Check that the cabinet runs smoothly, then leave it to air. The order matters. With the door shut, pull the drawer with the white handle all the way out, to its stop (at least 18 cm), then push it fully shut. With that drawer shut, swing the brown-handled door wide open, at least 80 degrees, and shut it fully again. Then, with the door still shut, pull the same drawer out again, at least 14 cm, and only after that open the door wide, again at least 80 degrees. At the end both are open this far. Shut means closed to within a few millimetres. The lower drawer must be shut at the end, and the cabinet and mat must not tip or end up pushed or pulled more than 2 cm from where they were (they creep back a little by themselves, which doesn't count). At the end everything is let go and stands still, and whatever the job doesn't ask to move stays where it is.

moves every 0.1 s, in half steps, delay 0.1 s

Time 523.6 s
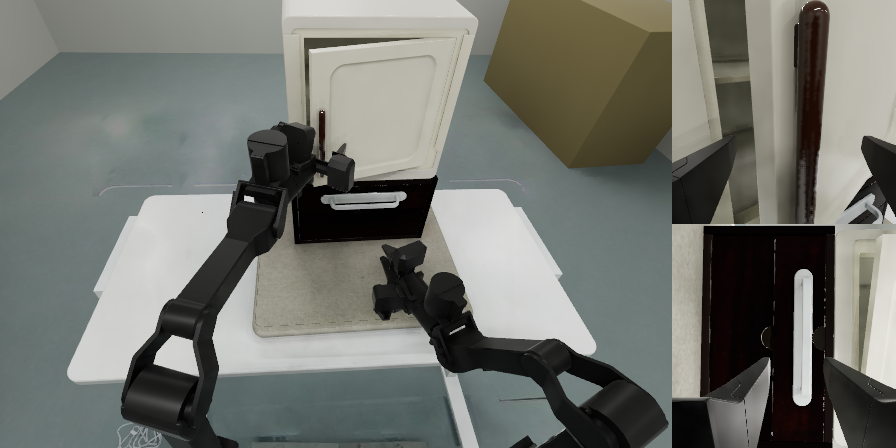C545 R530646380455502589499400502034 L499594407544501590590501456079

R504502474 L525502488
R504502474498500500500 L519502481
R504502474 L516500475
R504504472 L516500471
R504506472 L514500473
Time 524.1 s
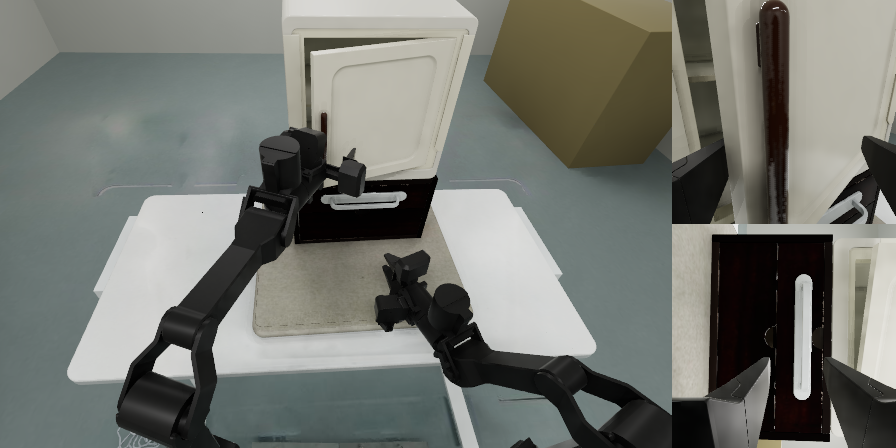C545 R531647374455503589499400502034 L504594402544501590590501456079

R502504472 L514500473
R504502474 L514500473
R504502474 L514500471
R503502484 L509502483
R501502490 L511502485498500500491
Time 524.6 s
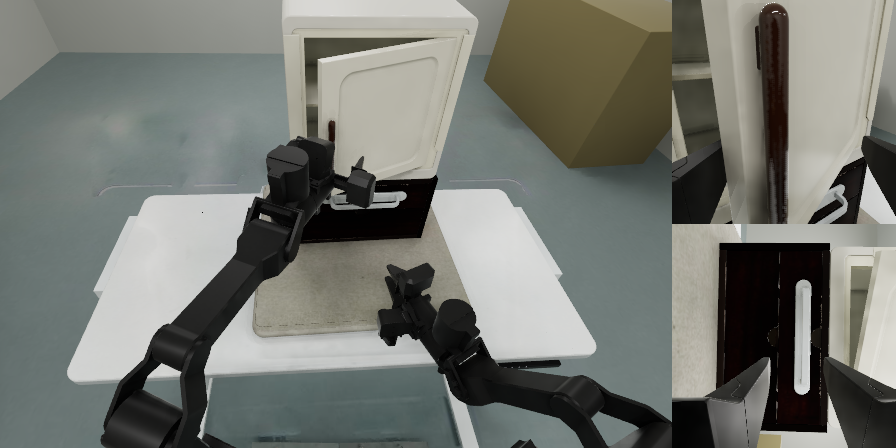C545 R532647368455503589499400502034 L507594396544501590590501456079

R500502494 L515502479498500500491
R500500494 L518502473
R500500494 L518502475
R502498494 L516500475
R501502492 L518502475
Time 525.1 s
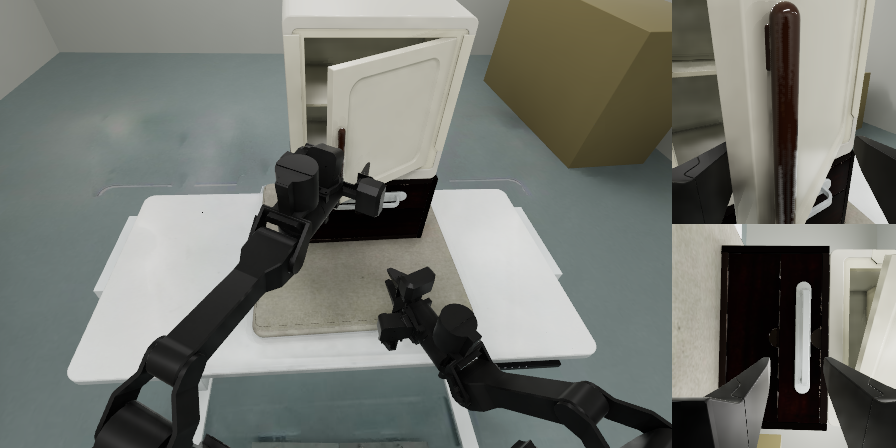C545 R532648366455502589499400502034 L511594390544501590590501456069

R501502492 L518502477
R500502494 L511500485
L511500485500500498493
L517502481500500498493
L524500478
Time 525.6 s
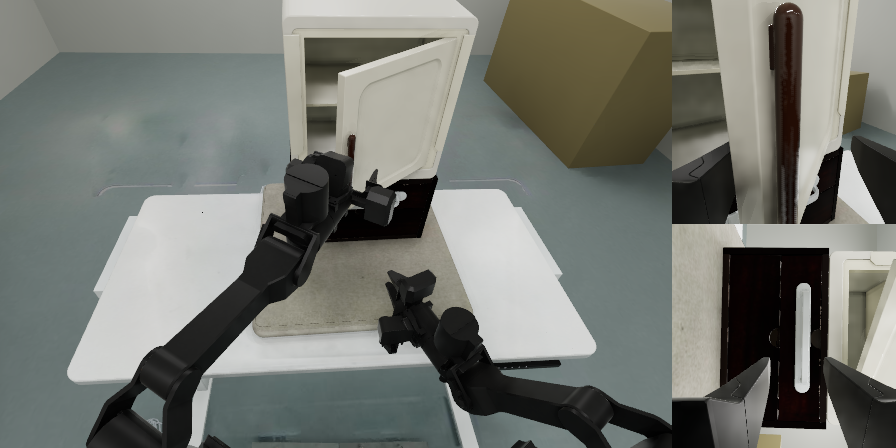C545 R532648364455502589499400502034 L515594385544501590590501456062

L523502480
L519500479
L521502479
L521502479
L513502487
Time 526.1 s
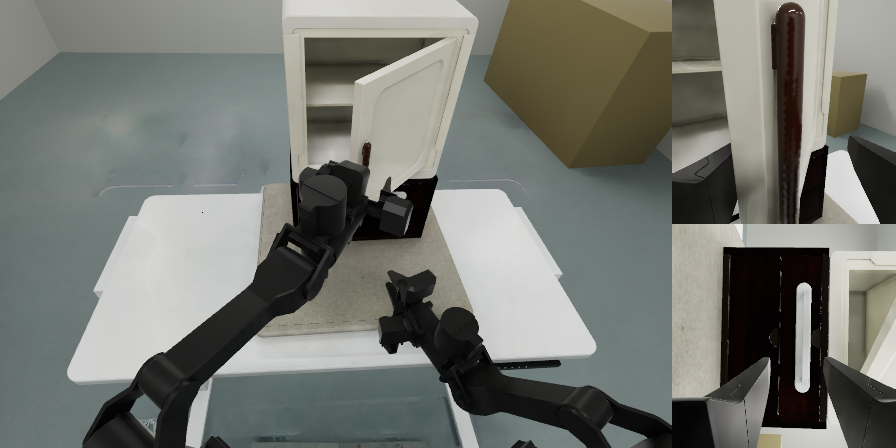C545 R532648364455502589499400502034 L520594380544500590590501456061

L515500489
L521500485
L525498482
L525500484
L525500484
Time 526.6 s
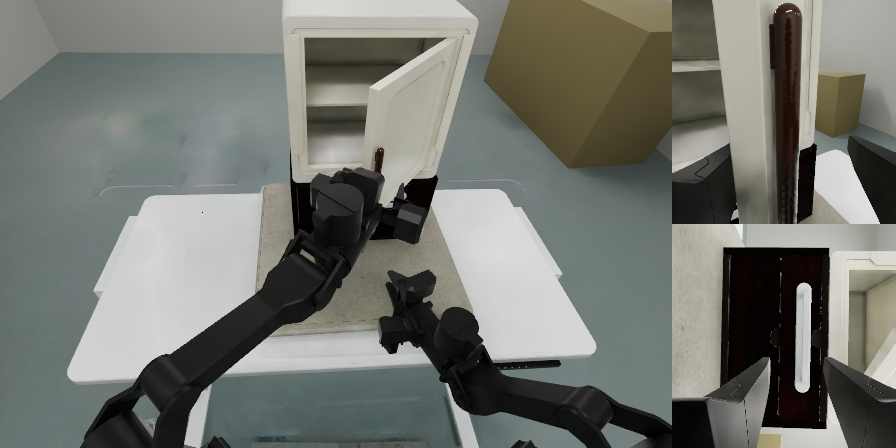C545 R532648364455502589499400502034 L525594376544500590590501456061

L525500486498500500500
L527500484
L517500489
L519500491
L522500494
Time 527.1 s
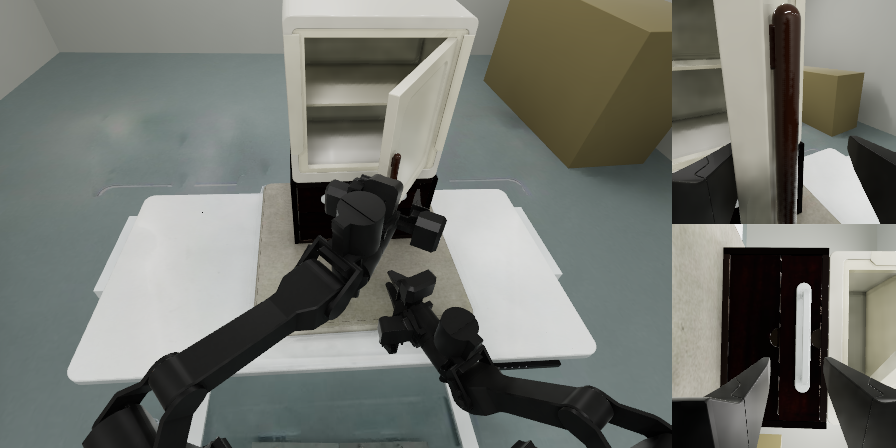C545 R532648364455502589499400502034 L531594373544501590590501456061

L531500490500502498500
L529500490
L529502490500504500500
L529502492
L529500492
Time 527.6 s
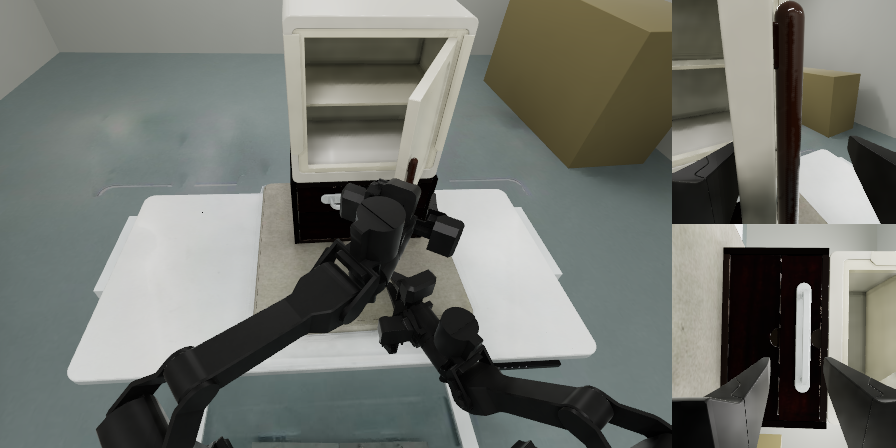C545 R532648364455502589499400502034 L538594370545500589589501455061

L520500493
L520500493500504500500
L524500494
L530500494500506500500
L530498494500506498500
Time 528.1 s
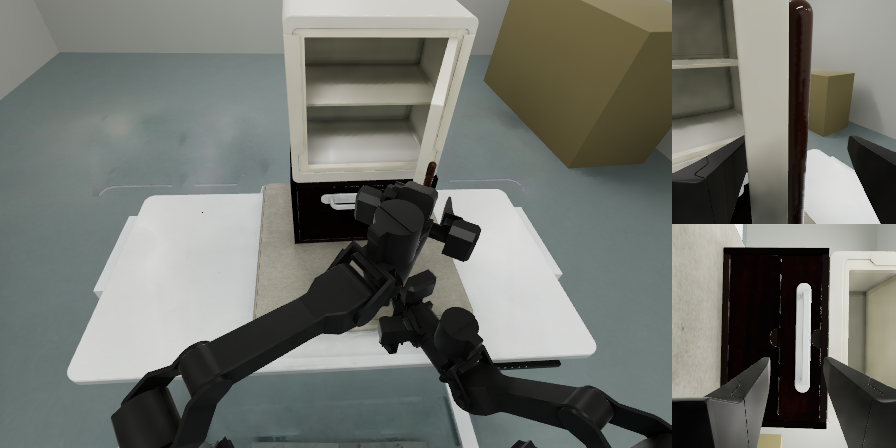C545 R532648364455502589499400502034 L544594369548501588588501452061

L528500494500506500500
L529498492500506500500
L529500492
L520500495500504500500
L518500497
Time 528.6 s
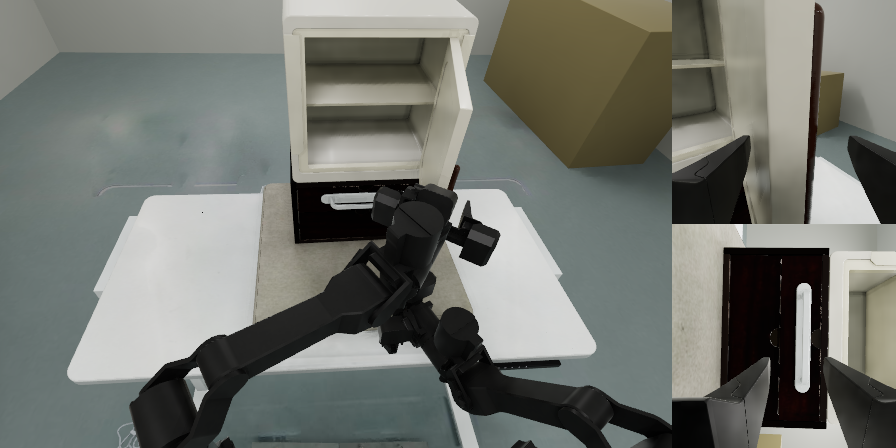C545 R532648364455502589499400502034 L551594367551501586586501449062

L518500499500502500500
L520500497498504500500
L518500497
L516500497
L516502499500502500500
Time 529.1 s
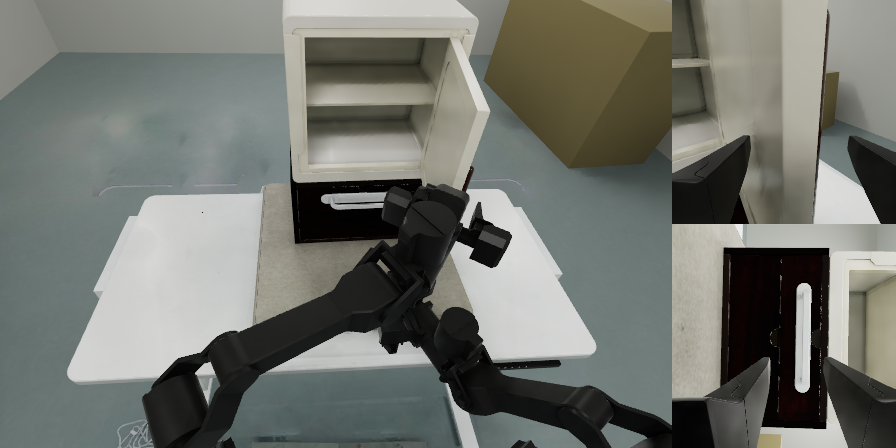C545 R532648364455502589499400502034 L555594366553501585585501447062

L514502499
L512500499
L510500499500502500500
L510500499
L510500499
